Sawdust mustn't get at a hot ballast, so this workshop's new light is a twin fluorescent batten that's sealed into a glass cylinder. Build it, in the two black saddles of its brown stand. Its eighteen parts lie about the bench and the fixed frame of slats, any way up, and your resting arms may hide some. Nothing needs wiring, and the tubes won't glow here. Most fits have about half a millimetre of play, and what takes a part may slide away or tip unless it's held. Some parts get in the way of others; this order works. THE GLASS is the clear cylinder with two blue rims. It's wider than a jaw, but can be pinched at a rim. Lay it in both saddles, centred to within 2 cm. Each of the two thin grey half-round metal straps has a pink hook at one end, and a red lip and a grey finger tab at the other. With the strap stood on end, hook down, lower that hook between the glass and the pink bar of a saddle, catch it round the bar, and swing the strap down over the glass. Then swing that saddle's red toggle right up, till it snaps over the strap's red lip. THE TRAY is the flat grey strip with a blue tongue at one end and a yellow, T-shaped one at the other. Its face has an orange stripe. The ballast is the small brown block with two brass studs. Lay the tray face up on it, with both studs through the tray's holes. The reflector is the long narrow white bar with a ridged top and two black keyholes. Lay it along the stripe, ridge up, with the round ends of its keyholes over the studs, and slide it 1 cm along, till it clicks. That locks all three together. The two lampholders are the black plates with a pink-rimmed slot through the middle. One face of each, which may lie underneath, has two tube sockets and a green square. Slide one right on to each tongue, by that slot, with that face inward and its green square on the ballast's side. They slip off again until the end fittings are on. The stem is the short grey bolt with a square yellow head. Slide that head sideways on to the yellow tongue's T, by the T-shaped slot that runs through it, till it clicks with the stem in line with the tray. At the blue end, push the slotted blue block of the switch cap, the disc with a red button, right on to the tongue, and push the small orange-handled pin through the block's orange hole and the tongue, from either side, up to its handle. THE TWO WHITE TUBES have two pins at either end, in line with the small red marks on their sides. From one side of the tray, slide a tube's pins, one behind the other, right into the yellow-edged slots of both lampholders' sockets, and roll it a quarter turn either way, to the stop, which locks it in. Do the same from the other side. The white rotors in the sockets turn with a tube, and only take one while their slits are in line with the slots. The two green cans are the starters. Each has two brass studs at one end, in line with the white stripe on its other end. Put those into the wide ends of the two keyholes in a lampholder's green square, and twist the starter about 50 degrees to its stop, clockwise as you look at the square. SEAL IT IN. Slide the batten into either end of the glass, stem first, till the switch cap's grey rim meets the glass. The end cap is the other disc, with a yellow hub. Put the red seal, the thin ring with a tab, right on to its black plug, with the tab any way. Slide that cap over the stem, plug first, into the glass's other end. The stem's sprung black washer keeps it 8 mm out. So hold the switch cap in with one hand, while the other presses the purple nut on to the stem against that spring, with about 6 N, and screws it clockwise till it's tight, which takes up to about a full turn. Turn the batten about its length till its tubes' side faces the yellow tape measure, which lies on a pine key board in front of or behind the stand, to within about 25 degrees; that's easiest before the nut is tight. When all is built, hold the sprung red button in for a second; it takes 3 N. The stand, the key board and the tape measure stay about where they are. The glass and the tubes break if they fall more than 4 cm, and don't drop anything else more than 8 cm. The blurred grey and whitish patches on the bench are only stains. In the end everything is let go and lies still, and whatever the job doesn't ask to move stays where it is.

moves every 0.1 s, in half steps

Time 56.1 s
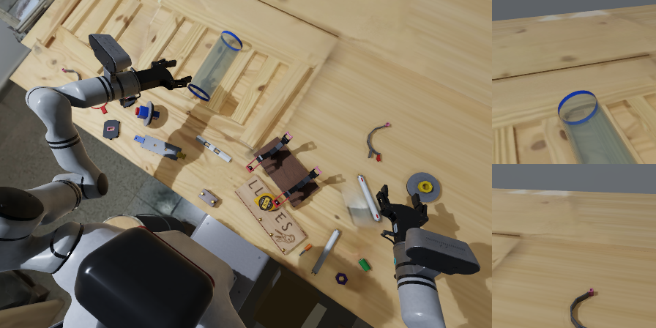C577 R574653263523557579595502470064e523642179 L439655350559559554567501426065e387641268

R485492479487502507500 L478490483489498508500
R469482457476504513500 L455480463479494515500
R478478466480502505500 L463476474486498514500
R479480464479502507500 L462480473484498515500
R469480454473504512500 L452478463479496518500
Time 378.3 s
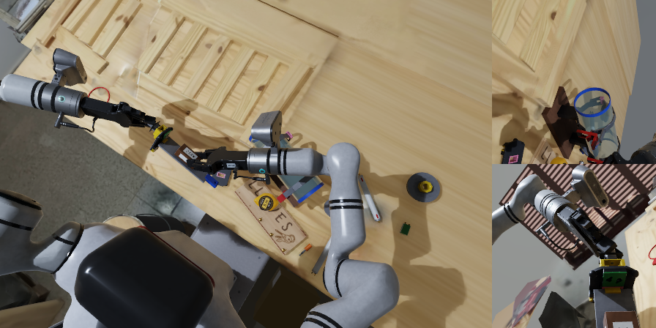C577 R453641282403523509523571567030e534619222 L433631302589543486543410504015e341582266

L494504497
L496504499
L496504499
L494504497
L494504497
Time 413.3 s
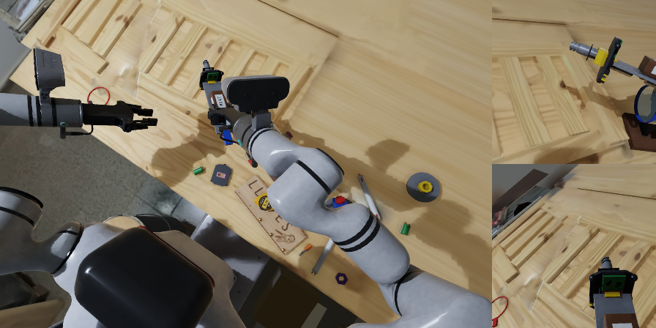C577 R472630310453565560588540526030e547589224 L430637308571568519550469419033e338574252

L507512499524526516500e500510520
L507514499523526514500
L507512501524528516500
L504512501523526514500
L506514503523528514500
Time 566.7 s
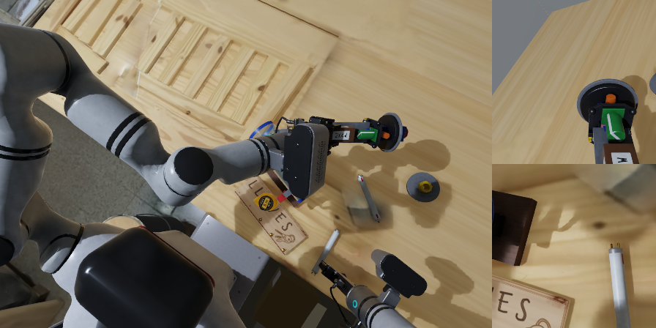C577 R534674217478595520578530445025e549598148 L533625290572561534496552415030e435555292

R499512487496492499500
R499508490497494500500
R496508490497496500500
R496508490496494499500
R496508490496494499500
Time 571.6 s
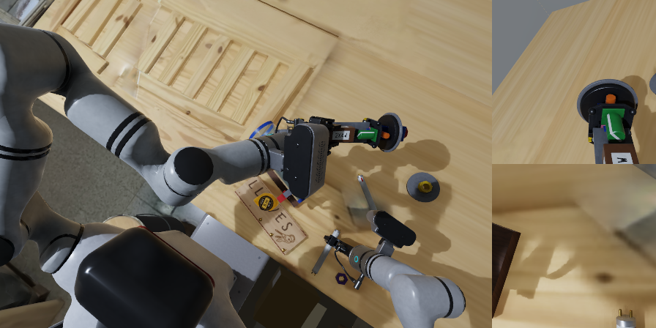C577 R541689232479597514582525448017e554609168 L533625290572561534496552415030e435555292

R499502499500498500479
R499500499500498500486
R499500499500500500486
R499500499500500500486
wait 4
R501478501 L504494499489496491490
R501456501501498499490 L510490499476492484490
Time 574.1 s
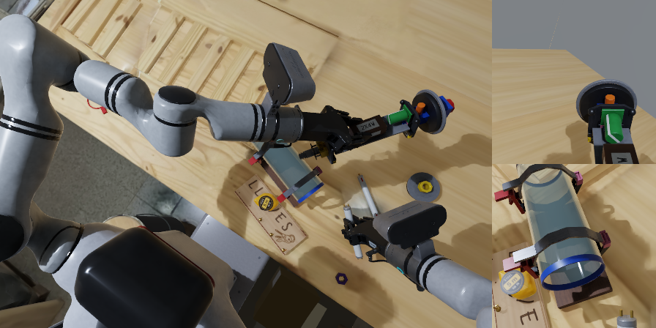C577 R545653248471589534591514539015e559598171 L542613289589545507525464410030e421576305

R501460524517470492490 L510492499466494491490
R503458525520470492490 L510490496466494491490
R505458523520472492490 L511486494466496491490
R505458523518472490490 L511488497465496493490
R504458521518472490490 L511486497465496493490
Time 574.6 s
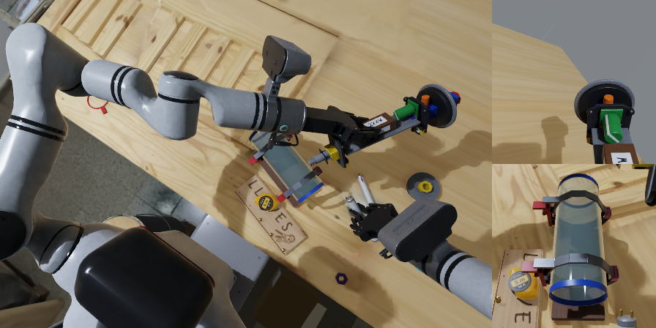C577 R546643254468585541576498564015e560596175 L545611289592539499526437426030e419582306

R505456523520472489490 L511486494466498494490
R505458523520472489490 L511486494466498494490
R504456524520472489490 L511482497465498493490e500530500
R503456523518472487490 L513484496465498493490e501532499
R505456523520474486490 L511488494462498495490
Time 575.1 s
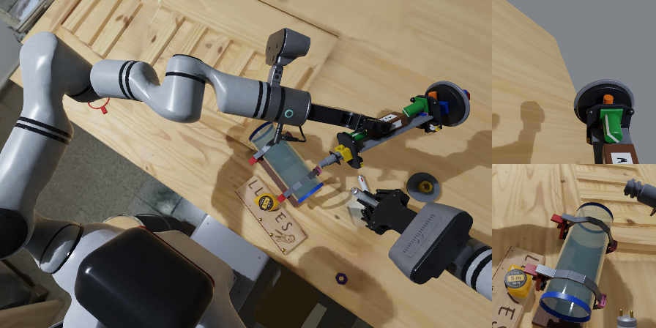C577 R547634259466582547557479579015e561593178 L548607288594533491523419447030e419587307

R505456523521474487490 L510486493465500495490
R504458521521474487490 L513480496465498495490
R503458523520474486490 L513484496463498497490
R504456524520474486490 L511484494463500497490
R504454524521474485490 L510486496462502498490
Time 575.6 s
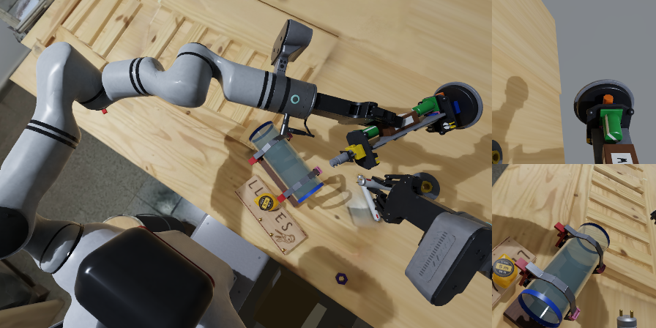C577 R548623265463576553532457584015e561591183 L550604288595526483521406474030e420592306

R504456521521476485490 L511486494462502498490
R504456521521476485490 L511486494463502500490
R505456523521476485490 L510486493463502500490
R503458523520478486490 L510486493466502500490
R501474513511486492490 L507492493477502500490
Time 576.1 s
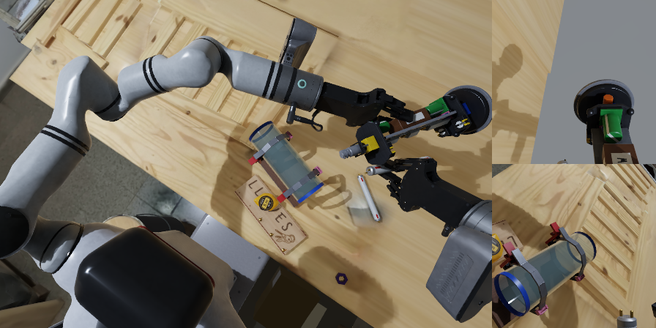C577 R549612271461571559505438578015e561587187 L553601287595519474521402505030e425598303

R503478509507492496490 L507490493480502500490
R504476510506494494490 L507486493477504500490
R504476510504496496490 L509486494477502500490
R503484506 L506490494486502500490
R503488503 L504490493489502500490
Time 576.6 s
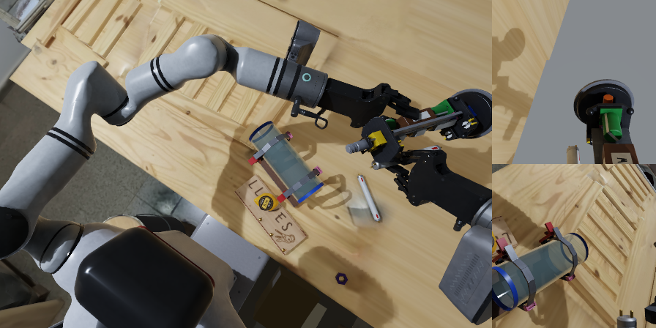C577 R550608273461570560500435576015e561584190 L554599287594516470522404518030e427600301

R503486503 L504490496486502500490
R503484503 L504490493486502500490
R501486504 L504490493486502500490
R503486506501498499490 L504488493486504500490
R503488503 L504490496489502500490
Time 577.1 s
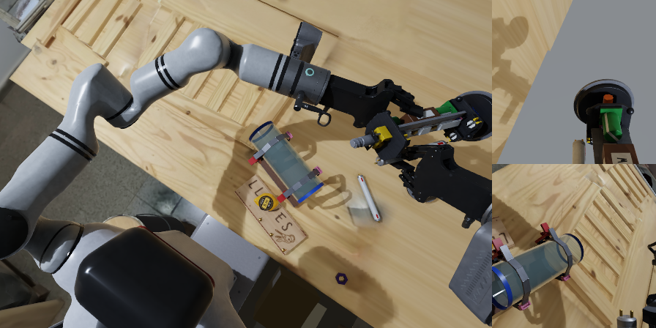C577 R550604274460570560499434576015e561581192 L555598287594514467523407528030e429600300

R501494501 L503492494493502499490
L501494496e504508496
L500494497
L500496497
L500496497
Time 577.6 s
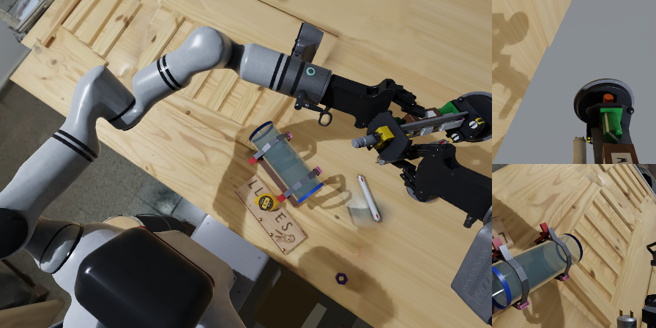C577 R550604274461569560499434575015e561581192 L556598287593513466523407530030e430601300

L500496497
L500496497
L500496497
L501496499
L501496499
L501496499
L500494497
L500494497
L500496497
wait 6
R504498501503504503490
R506494503506508509490
R504496501504506507490
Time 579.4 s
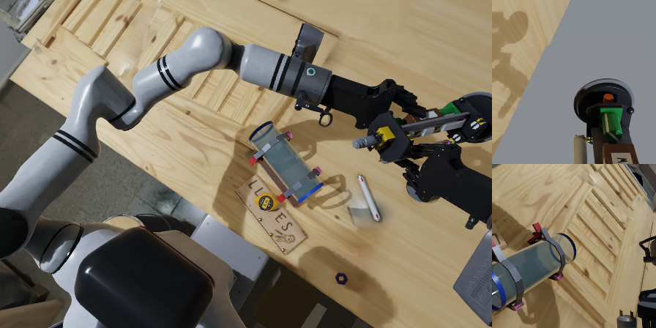C577 R552603274461567563503433574015e561582191 L556597286593512466523408530030e430601300

hold
hold
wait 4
R499498501500502503490
R500496500
R500496500499500504490
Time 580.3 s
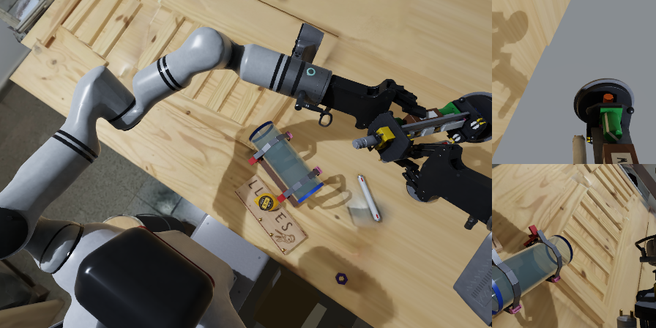C577 R551603275460566563506433574015e561582191 L556597286593512466523408530030e430601300

R501494501499502507490
R501494501497502506490
R501494501497500506490
R500494500
R497494500
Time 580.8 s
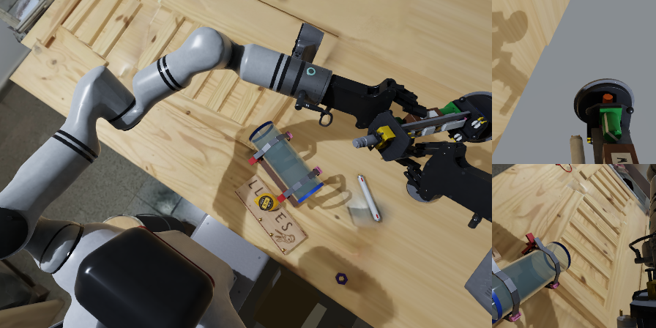C577 R551602275457565562510435575015e561581192 L556597286593512466523408531030e430601300

R497494500
R496494499
R497494500
R500494500
R501496501
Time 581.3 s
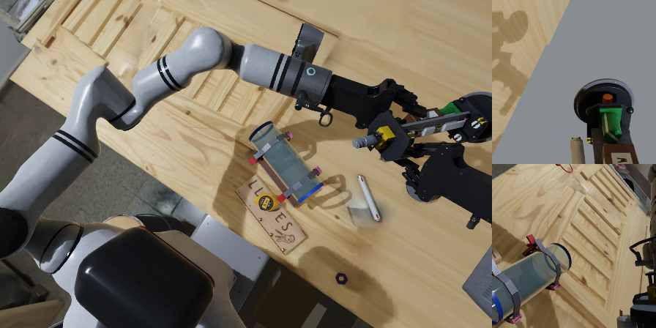C577 R551602274457565562509435575015e561581192 L556597286593512466523408531030e430601300

R501496501
R501496501
R501496501
R501496501
R501496501
hold
hold
R500498500
R500500500
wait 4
R500504500503500494490
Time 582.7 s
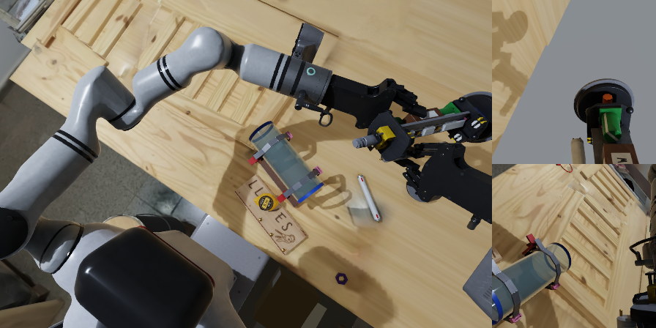C577 R551602274457565562509435575015e561581192 L556597286593512466523408531030e430601300

R503510500506498489490
R504512499504498490490
R503510497
R500508497 L500496503
R500508497 L500496503
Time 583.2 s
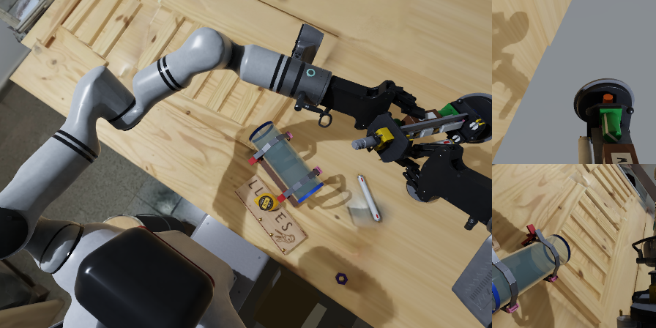C577 R551602275461565565505431572015e561583189 L556598286593513466524408530030e430601300

R500508497 L500496503
R500506497 L501496501
R500506497 L501496501
R500506497 L501496501
R500506497 L501496501
R500506497 L500496500
R500506497 L500496500
R499504499 L500496500
L500496500
L500496500
L500496500
L500496500
L500496500
L500496500
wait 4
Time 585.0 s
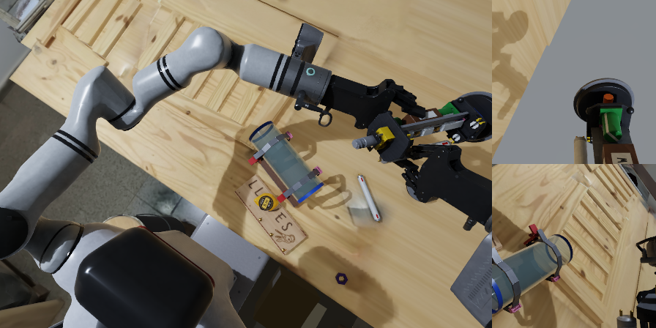C577 R551603274461566564505432573015e561583190 L556597286593512466523408530030e430601300

hold
R500500503499502504490
R500502503497502506490
R499498504499502504490
R499496504500500506490
R501494504500500506490
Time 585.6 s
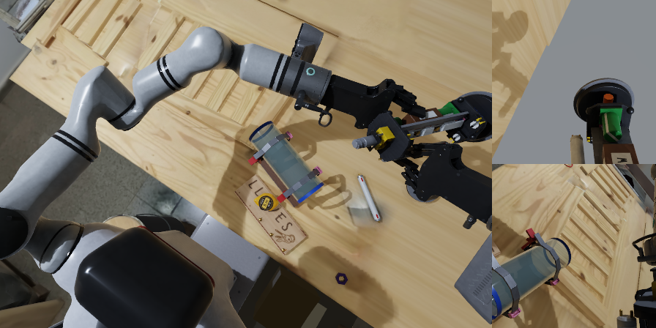C577 R551603275459565564509433574015e561583191 L556597286593512466523408530030e430601300

R500494503499502504490
R500492503499502504490
R501492501499500504490
R499492501
R497492500
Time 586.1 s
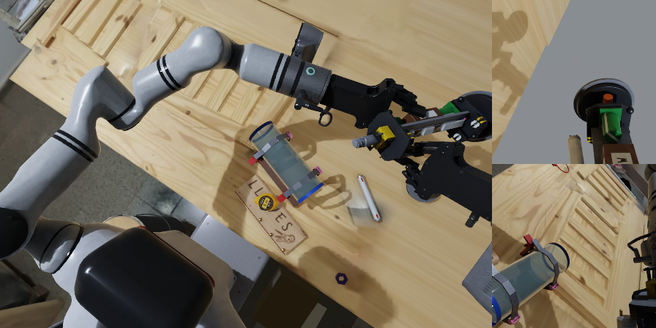C577 R551602275457565563511435575015e561582192 L556597286593512466523408531030e430601300

R497494500
R497494500
R497494500
R499494501
R501494501
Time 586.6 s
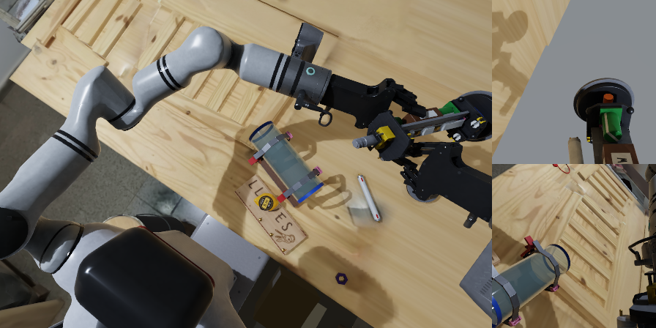C577 R550602275457565563511435575015e561582192 L556597286593512466523408531030e430601300

R501494501
R501494501
R501494501
R501496501
R501496501
R501496501
R501496501
R501496501
R501496501
R500496500
R500496500
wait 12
R499504501503500497490
R499508499503498494490
R499514496501498493490
R499516496502498490490
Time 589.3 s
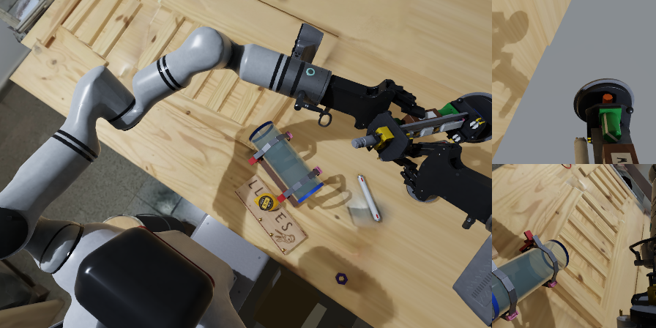C577 R550602275459565564508432573015e561583190 L555597286593512466523408530030e430601300

R500514497500498494490
R501512496 L501496501
R501512496 L501496501
R501510496
R501510496
R501510496
R501510496
R501510496
R501510496
R500508497
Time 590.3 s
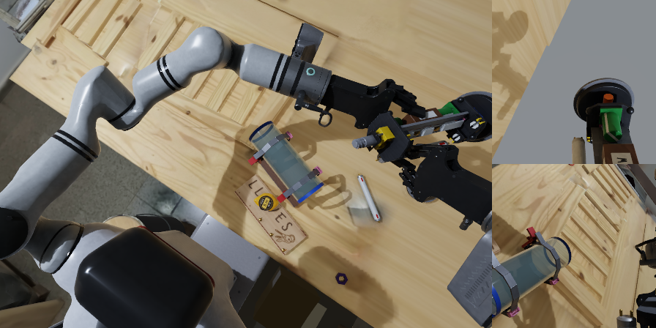C577 R550603275460565564506432573015e561584189 L556597286593512466523408530030e430601300

R501506499
hold
hold
hold
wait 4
R500498500514504503490
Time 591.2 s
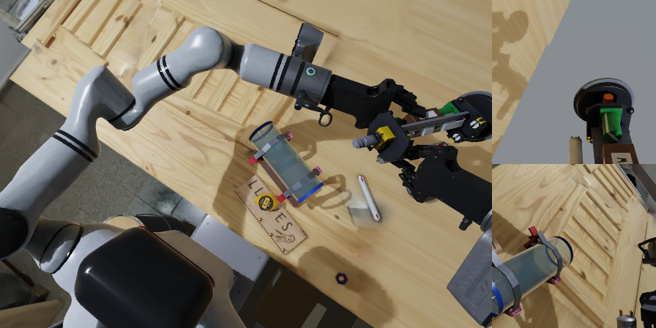C577 R550603275460564566506431572015e561586188 L556597286593512466523408530030e430601300

R503496500530508507490
R504502496534512512490
R503504497532514513490
R501504499532514513490
R501504499534514512490
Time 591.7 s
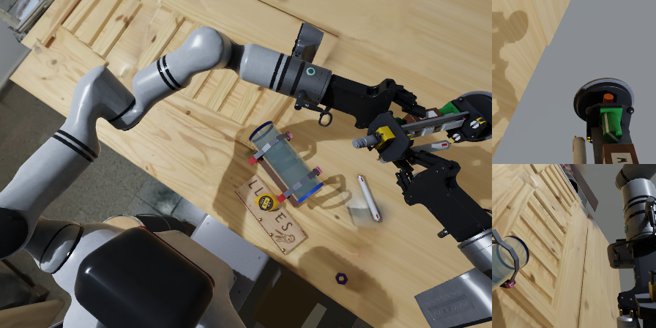C577 R551602275464538585519413546015e557606175 L556597286593512466523408530030e430601300

R501502499534514512490
R501502499534514512490
R501502499520508509490
R500502500504504504490
R500496500
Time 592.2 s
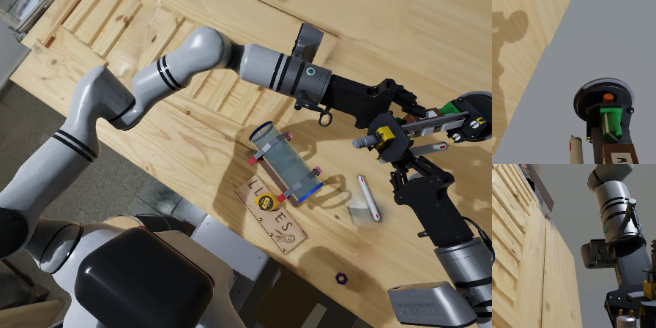C577 R551603275469520593527408529015e548621171 L556597286593512466523408530030e430601300

hold
hold
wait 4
R500502500489494497490
R500502500477488494490
R499498501472486491490
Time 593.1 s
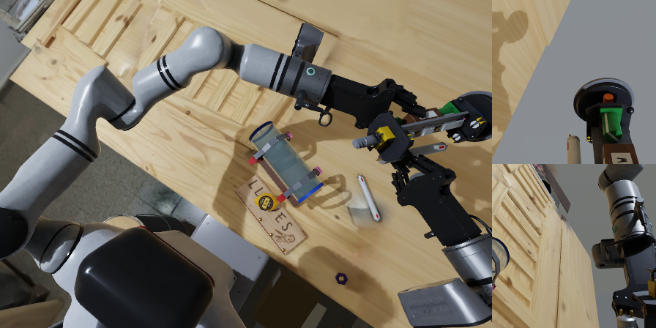C577 R551604275465530589524411540015e553613173 L556597286593512466523408530030e430601300

R497496500472486491490
R499494499472486491490
R500494500470488490490
R500494500472488488490
R503494500475488488490
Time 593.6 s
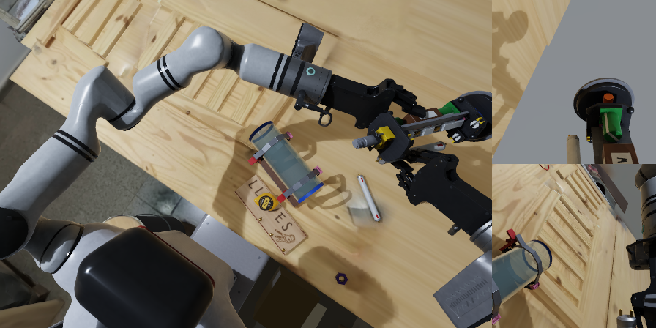C577 R551604274458555573512424564015e561593183 L556597286593512466523408530030e430601300

R504492501476490490490
R504492501476490493490
R501492501487494496490
R499492501
hold
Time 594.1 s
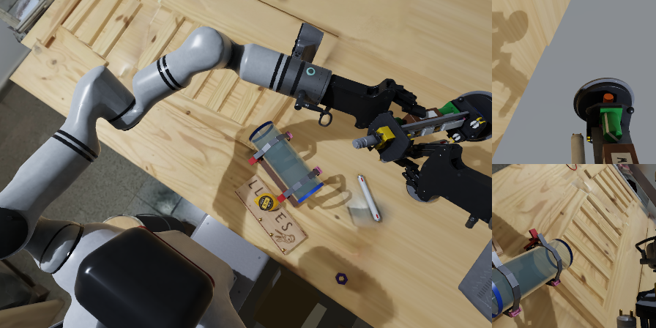C577 R551603275457565563505432573015e561582191 L556597286593512466523408530030e430601300

hold
R501498499
R501496501501502501490
R501494501500502503490
R501494501499502504490
R501494501499502507490
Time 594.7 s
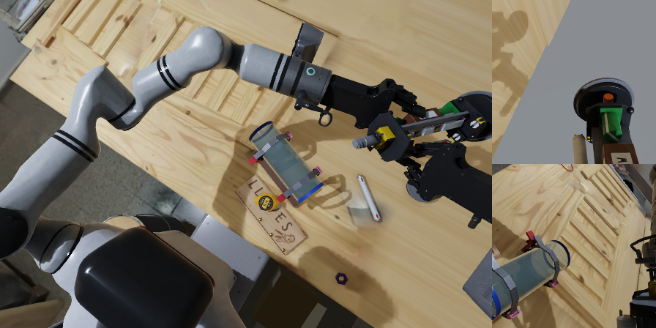C577 R552602275457564563508433574015e561582192 L556597286593512466523408530030e430601300

R501494501499500507490
R500496503
R500496503
hold
hold
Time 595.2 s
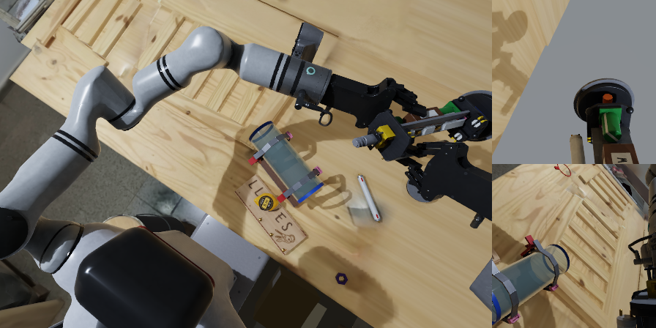C577 R552602275455564563509434574015e561581193 L556597287593512466523408531030e430601300

hold
hold
hold
hold
R500500500
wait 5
R500500503
R500500503499502499490
R499500504
hold
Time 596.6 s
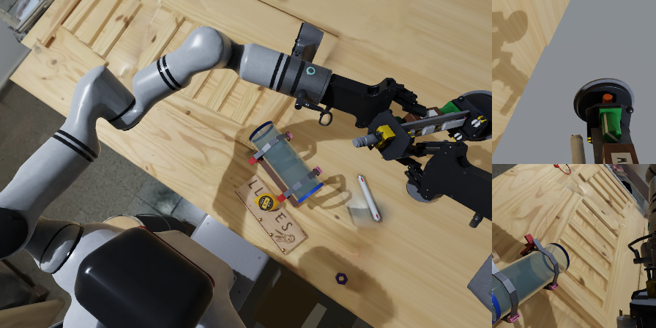C577 R552602275456564563510434575015e561581193 L556597287593512466523408531030e430601300

R500500500
hold
hold
hold
hold
hold
R500500503
hold
R499500504
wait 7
R501500499
R501500496
R501500496501496501490
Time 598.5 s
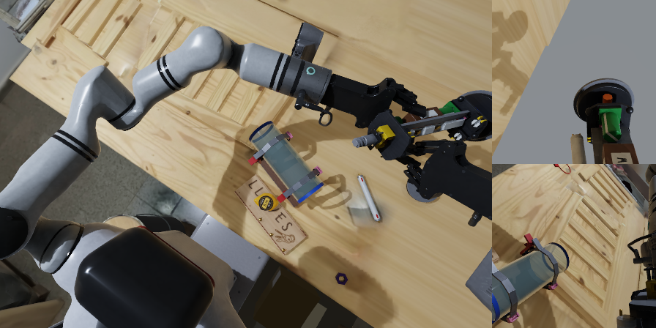C577 R552602275456564563509434574015e561581193 L556597287593512466523408531030e430601300

R501500496
R499500496
R499500496
hold
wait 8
R500500497500498500490
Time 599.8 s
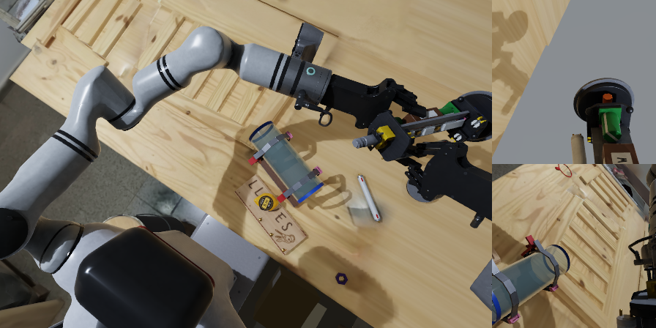C577 R552602275455564562508434574015e561581193 L556597286593512466523408530030e430601300

R501500496
R503500497501498501490
hold
R500504497 L500496503
R499504499 L500496503
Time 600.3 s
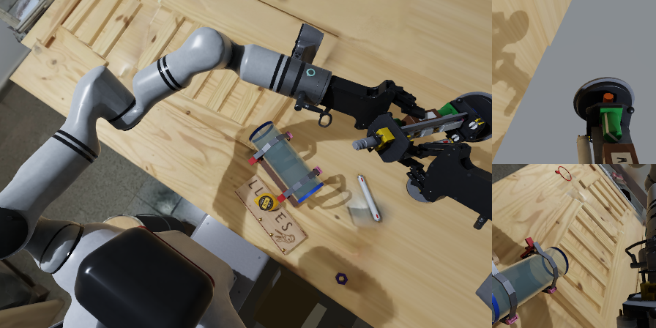C577 R552601274453562563508432573015e561581193 L556598286593513466524408530030e430601300

R501506499 L501496501
R501506499 L501496501
R501506499 L501496501
R501506499 L500494503
R501506499 L500494503
R501508499 L500496500
R501508499
R500508497
R500508497
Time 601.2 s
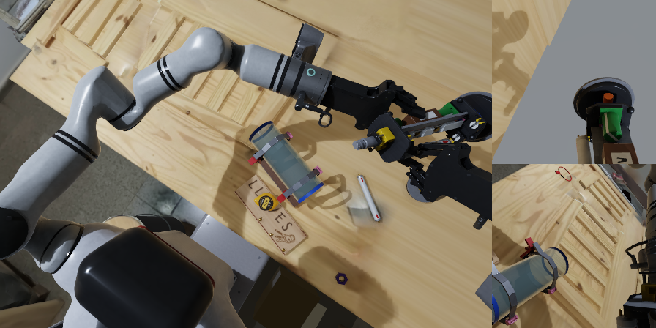C577 R552601274453562563508432573015e561581193 L556597286593512466523408530030e430601300

R501506499
R501506499
R501506499
R501506499
R501506499
R501506499
R501506499
R501506499
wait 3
R497502500
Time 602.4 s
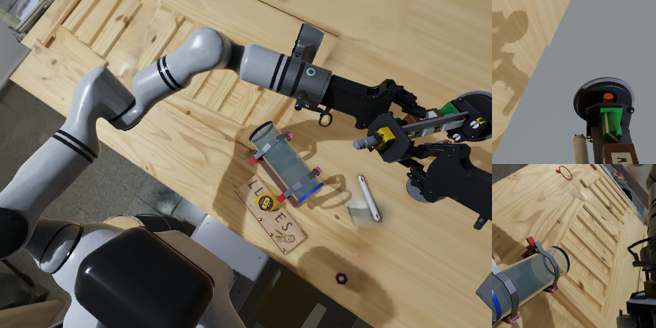C577 R552601274453563562508433574015e561580193 L556597286593512466523408530030e430601300

R494500500
R496498499499498501490
R497498500
hold
hold
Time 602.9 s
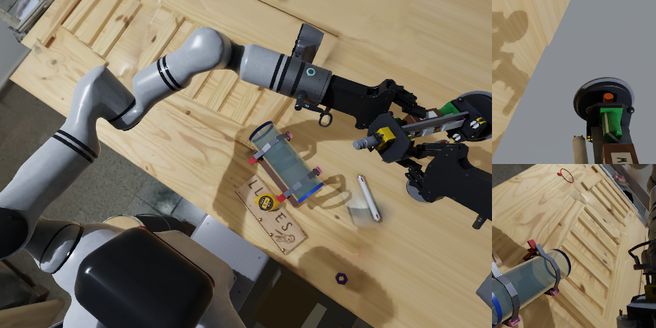C577 R551601274452563562508433574015e561580194 L556597286593512466523408530030e430601300

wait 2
R500498500503498497490
R500498500503498494490
R500496500503498494490
R501496501503498494490
R501494501
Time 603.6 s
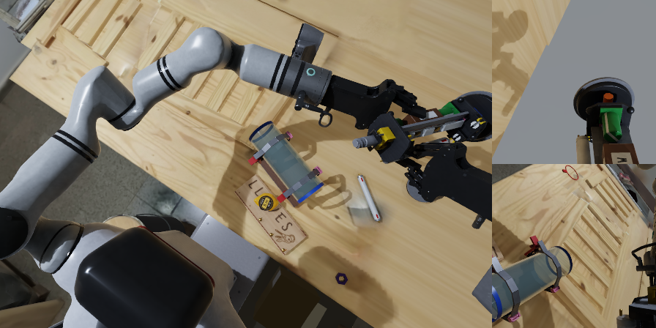C577 R551601274454564562503432573015e561580193 L556597286593512466523408530030e430601300

R503494500
R504492501503500497490
R503492503
R503494503
R501494501
R501494501
R501494501
R501494501
R501494501
R501494501
R500494503
R500496503
R500496503
R500496503
R500500500
